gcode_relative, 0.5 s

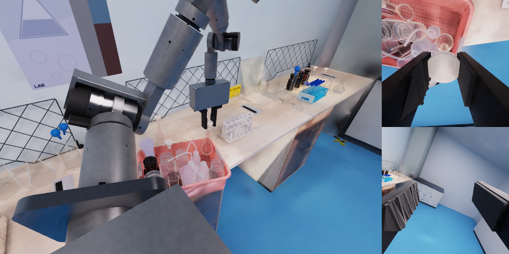R 219 -512 741, 99 6 12, 0 -89 46, 72. L 450 492 266, -2 -7 -100, 99 -14 -1, 30. Base. Head 55 35. Camera 56 46 665, 47 67 -57, 82 -57 0

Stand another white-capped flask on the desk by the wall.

T2 G91 G1 X1.3 Y0.1 Z13.0 A0.0 B-0.2 C0.0 S25.0
